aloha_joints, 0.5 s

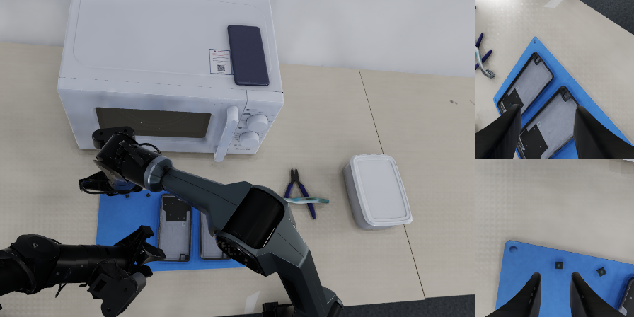R joints 52 127 -97 -8 58 45, 302 49 65, 14 3 -99, 17 -99 -1, 22. L joints -55 84 -27 73 -23 11, 122 -12 130, 8 -74 -67, -52 54 -66, 41. Camera -5 -10 867, 41 -22 -88, -8 -98 21
[-0.953, 1.467, -0.466, 1.267, -0.399, 0.196, 0.41, 0.913, 2.208, -1.691, -0.132, 1.006, 0.793, 0.22]

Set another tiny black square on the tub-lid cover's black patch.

[-0.953, 1.467, -0.466, 1.267, -0.399, 0.196, 0.42, 0.912, 2.268, -1.641, -0.146, 0.905, 0.819, 0.21]
